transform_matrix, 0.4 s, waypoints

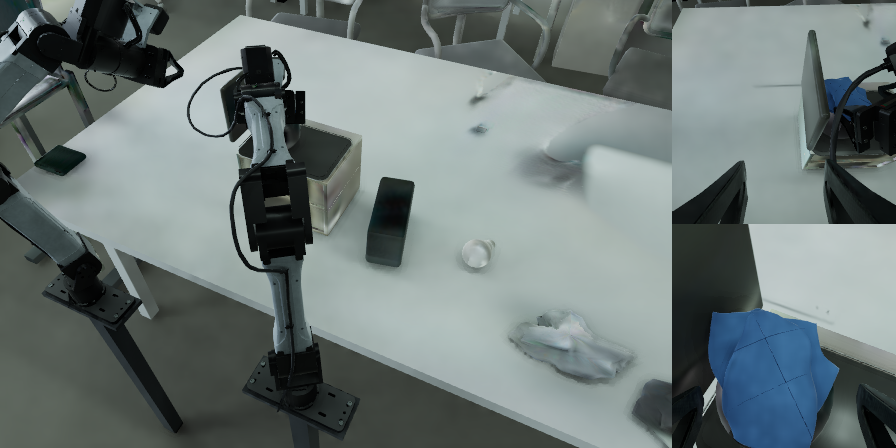R 449 28 289, 73 33 -60, 42 -91 0, 97. L 310 170 425, 82 -1 -58, -2 -100 0, 49. Camera -319 -480 906, 61 29 -74, 42 -91 0
right matrix: 0.546 0.417 0.727 0.449 0.253 -0.909 0.331 0.028 0.799 0.003 -0.602 0.289; gripper: 0.097
left matrix: 0.575 -0.016 0.818 0.310 -0.008 -1.000 -0.014 0.170 0.818 0.001 -0.575 0.425; gripper: 0.049

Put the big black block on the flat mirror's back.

right matrix: 0.519 0.391 0.760 0.395 0.217 -0.920 0.326 -0.045 0.827 -0.004 -0.562 0.331; gripper: 0.098
left matrix: 0.574 -0.017 0.819 0.310 -0.010 -1.000 -0.014 0.170 0.819 0.000 -0.574 0.425; gripper: 0.050
